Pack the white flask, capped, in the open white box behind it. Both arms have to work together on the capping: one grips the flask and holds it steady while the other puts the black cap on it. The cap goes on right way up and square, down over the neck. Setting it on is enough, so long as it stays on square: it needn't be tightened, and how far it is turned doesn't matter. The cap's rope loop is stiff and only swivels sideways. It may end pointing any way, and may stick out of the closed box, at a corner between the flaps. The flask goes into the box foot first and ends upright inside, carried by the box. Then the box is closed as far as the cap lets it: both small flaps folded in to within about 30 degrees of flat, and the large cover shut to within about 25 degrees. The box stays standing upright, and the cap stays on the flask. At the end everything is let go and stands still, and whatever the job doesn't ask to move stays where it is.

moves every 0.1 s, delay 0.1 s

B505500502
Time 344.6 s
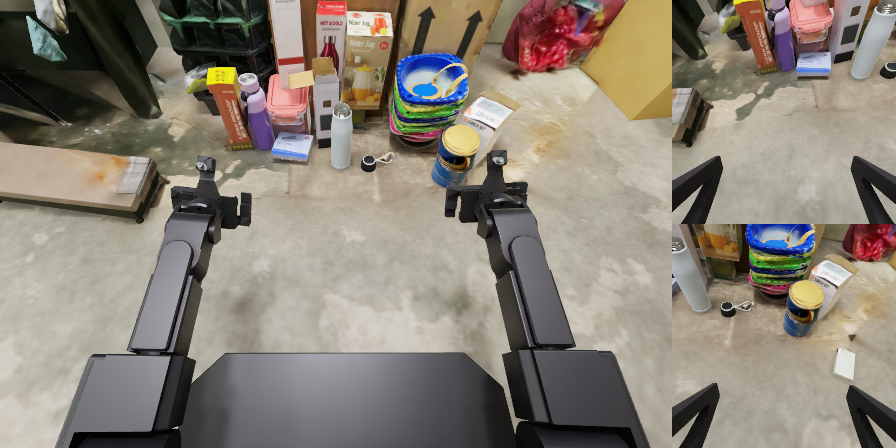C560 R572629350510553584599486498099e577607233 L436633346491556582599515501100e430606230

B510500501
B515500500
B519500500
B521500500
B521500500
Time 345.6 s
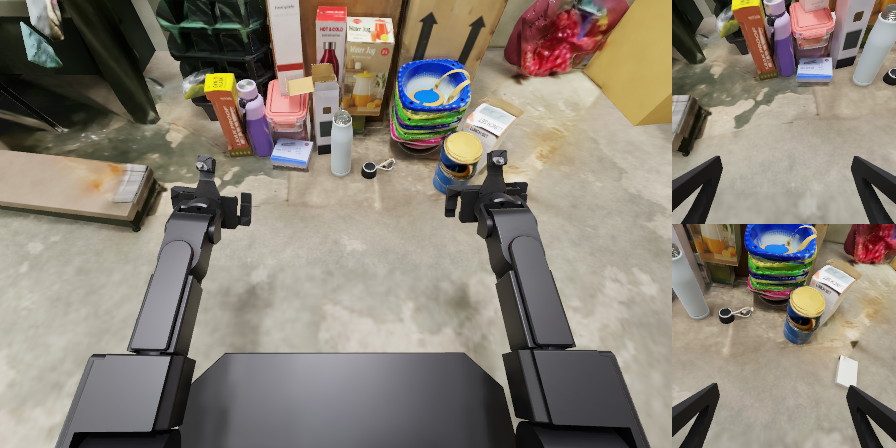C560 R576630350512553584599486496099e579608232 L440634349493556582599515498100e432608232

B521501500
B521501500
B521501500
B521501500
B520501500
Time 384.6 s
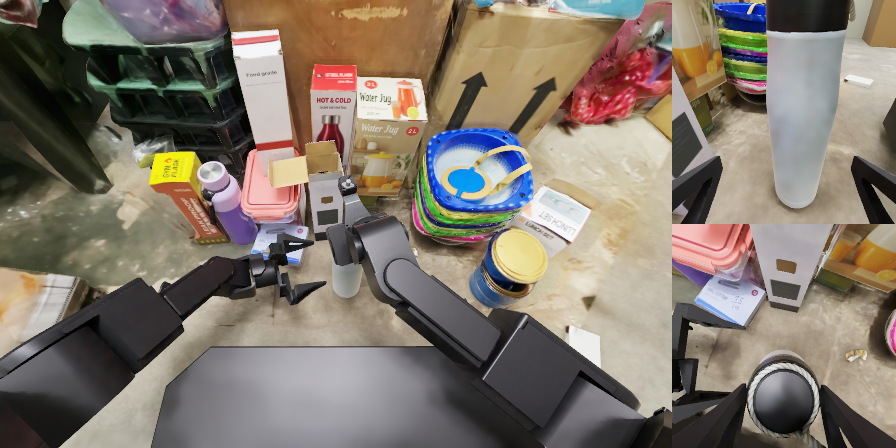C559 R506626317479585547591500541056e578597252 L488651315594518529530499405100e414587257

R501481510505481501490 L477480507501498501500
R499479510505480502490 L476479507501497500500
R500478510505480501490 L476482503500497500500
R501460510505489501490 L476484500500497500500
R501443510505497501490 L475485499500497500500
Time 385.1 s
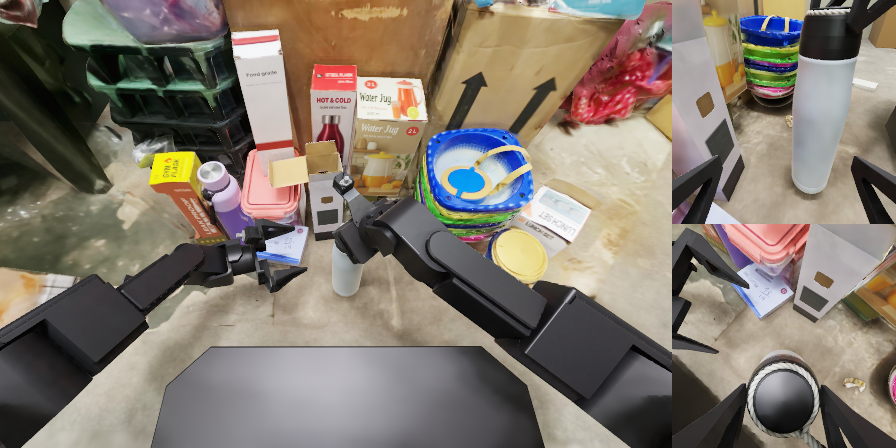C559 R507621317466586538574499567056e589590259 L478642319592519533534500406100e404583253

R494428508506499504490 L475484500500497500500
R493424510507501505490 L475484501500497500500
R493425509506501505490 L476484501500497500500
R490426506506500505490e495478538 L476484501500497501500
R489425506506500506490e504456554 L476484500500497501500
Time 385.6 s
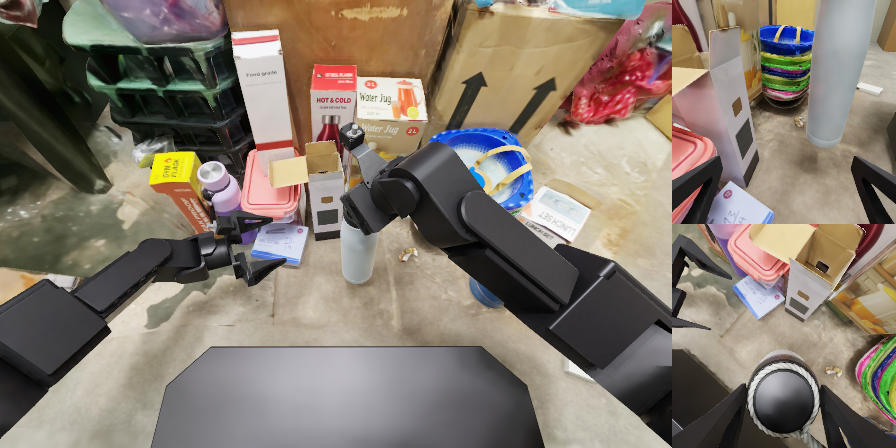C559 R508593318468586538577501564056e590579272 L467633321591519538538500408100e396578249

R491426505507498503490 L475484500500497500500
R499431504507498499490 L476484500500497501500
R503434504507499499490e514404556 L476484501499496501500
R501435503507499499490 L478481500500496501500
R499435503506500499490 L478482500500495501500
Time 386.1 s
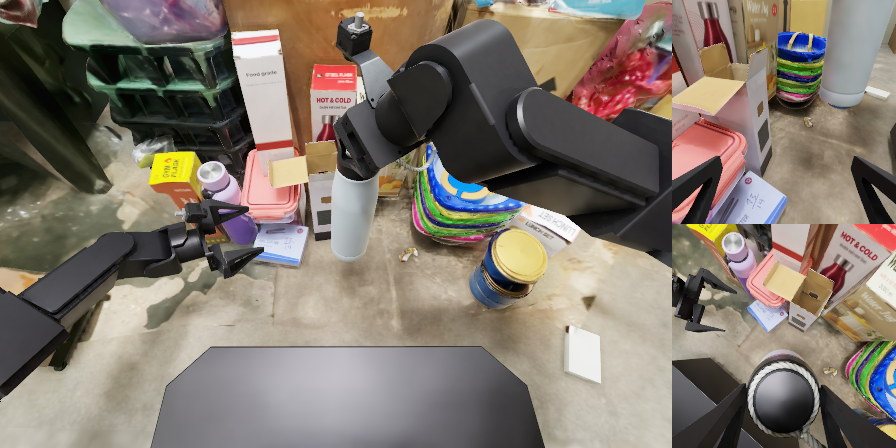C559 R506563319467585541578500563056e593546296 L457625322588520543544500410100e389573244

R495441511504501501490e497428521 L480480500500494501500
R493443520506501500490 L480480500499493502500
R489458535505503501490 L485479499500492501500
R482470545503504502490 L488481498500492502500e491497477
R480485550502505502490e482477509 L493482496499493501500
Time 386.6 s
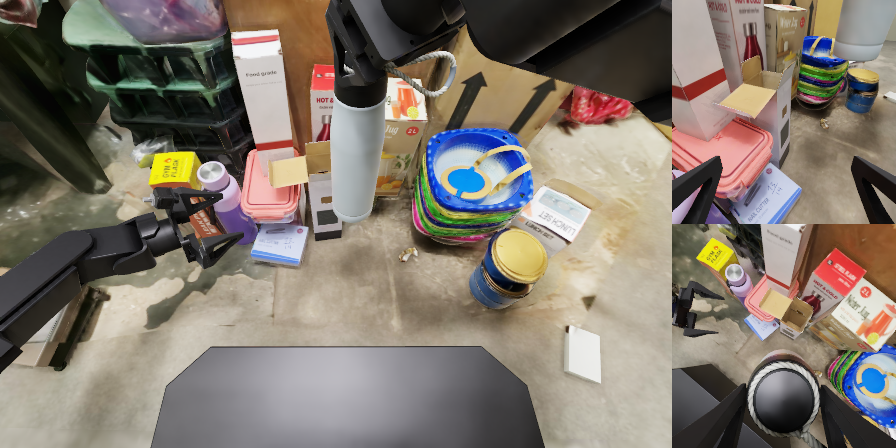C559 R503544329469585543579498561056e590522305 L449615324580524554556500417100e383569236

R482491550502505502490e482475508 L493481498500492500500
R486494551503506500490 L493483498500493501500
R484499550502505501490 L494485497500494501500
R483500543501504501490 L497490497500496501500
R486500537501504501490e479485506 L498493496
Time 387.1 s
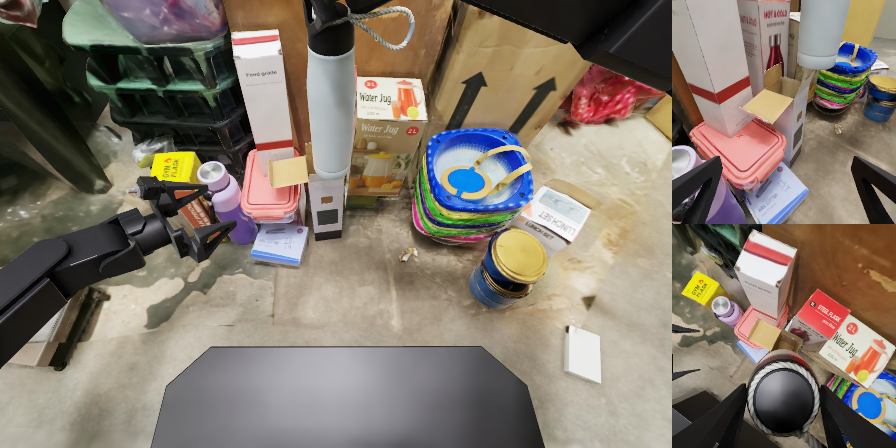C559 R496544350470584546583499556056e582517308 L447609324573525564566500425100e382568230

R490498527501503501490e485482504 L497496498
R495492521503502498490 L495498498
R495487514504501501490 L496500498
R494489506 L496500498
R494489502 L496500498
